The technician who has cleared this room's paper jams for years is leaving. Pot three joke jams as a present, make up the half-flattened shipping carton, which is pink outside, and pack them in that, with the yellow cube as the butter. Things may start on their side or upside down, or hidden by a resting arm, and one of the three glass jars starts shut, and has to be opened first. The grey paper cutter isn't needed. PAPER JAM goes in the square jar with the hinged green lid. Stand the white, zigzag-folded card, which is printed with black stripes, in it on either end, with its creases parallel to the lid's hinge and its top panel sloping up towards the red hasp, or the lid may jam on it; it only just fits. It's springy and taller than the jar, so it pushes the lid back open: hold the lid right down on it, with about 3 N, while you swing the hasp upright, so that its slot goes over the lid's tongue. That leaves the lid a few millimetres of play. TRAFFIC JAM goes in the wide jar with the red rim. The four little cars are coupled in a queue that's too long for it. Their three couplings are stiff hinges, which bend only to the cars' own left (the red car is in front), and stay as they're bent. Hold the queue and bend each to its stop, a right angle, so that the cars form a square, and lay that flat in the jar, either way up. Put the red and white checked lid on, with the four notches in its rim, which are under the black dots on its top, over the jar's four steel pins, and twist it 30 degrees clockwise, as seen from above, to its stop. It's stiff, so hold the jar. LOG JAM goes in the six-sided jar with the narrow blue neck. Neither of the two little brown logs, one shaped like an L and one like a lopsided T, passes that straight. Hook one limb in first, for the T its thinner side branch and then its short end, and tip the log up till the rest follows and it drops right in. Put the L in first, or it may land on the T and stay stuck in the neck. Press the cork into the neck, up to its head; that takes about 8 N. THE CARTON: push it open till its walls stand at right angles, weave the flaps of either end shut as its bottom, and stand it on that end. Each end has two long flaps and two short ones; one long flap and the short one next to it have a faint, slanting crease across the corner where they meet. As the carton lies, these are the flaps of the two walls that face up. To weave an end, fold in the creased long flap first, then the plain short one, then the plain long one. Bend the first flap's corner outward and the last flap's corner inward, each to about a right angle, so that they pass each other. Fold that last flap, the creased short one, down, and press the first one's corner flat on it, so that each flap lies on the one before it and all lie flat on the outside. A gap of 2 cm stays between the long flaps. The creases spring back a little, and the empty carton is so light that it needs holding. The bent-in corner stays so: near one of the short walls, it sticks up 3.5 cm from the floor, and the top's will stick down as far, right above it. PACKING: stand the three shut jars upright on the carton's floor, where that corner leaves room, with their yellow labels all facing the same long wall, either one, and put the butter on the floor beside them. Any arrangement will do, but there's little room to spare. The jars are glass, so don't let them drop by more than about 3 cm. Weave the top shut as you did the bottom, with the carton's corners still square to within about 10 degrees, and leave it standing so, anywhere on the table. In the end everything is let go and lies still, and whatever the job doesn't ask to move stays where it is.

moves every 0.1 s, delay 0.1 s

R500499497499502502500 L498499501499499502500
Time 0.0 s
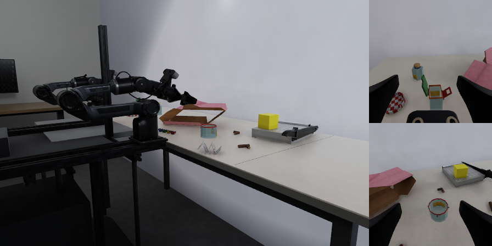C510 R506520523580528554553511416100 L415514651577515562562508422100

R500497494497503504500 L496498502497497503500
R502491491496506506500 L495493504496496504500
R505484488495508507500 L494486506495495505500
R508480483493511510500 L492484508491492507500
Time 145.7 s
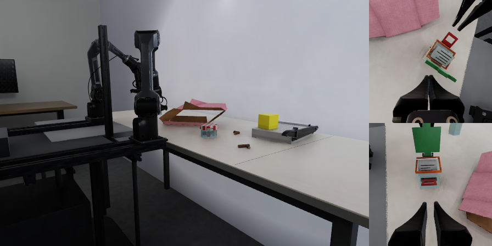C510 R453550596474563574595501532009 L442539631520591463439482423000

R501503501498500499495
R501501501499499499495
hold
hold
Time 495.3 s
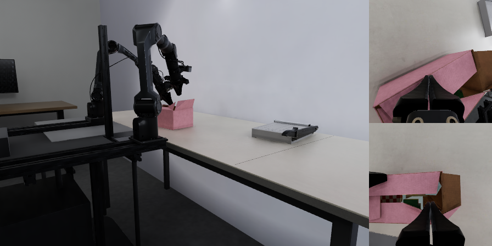C510 R494524585512595528569512429000 L482538620553580473531452418000

R497537502486493516500 L499504497
R497533501488494515500 L499504497
R495521500493496511500 L499504497
R494511499496498507500 L499504497
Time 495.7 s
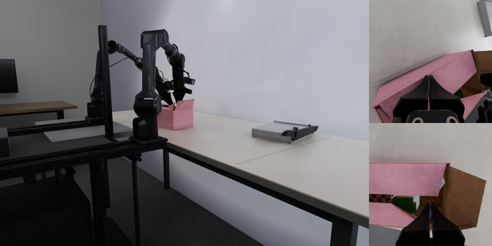C510 R494536585496599514572513432000 L482538620553580473531452418000

R492502499499499504500 L499503498
R491500499 L498503498
R490498498 L498503499
R489497497 L498503499
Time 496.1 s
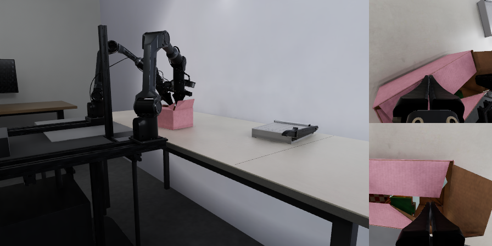C510 R493537584494599513573513432000 L482538620553580473531452418000

R488495496 L498503499
R488493497 L498503499
R488494497 L498503499
R488494496 L498503499
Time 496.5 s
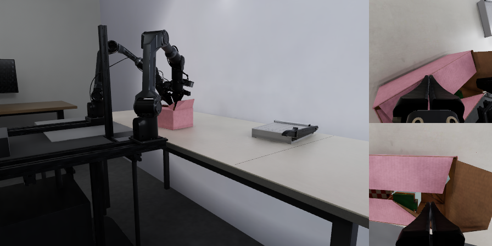C510 R490535585494599514573514433000 L482538620553580473531452418000

R488495495 L499503499
R487495494 L498503499
R487496493 L498503499
R486496493498501502500 L499503499
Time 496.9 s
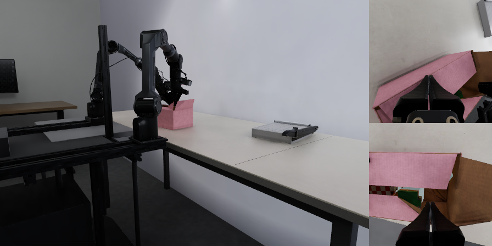C510 R488534584494599515573515433000 L482538620553580473531452418000

R486497492498501502500 L499503499
R486498492498500502500 L498503499
R490499493 L498503499
R493500494 L498503499
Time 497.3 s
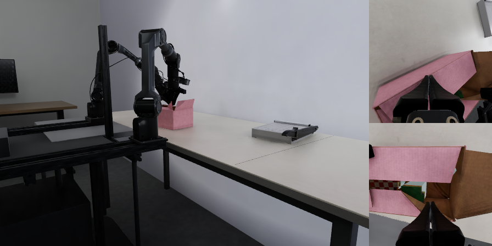C510 R485533584494599515572515433000 L482538620553580473531452418000

R495500495 L498503499
R495500495 L499503499
R495500495 L498503499
R495500495 L498503499
R495500495 L498503499
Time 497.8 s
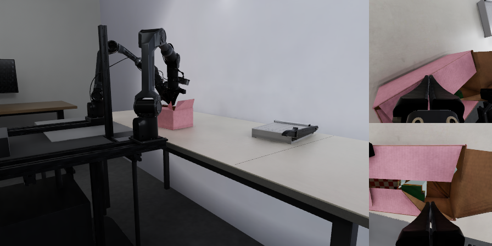C510 R485533584494599515572515433000 L482538620553580473531452418000

R496500495 L499503499
R497500496 L498503499
R498500498 L498503499
L498503499
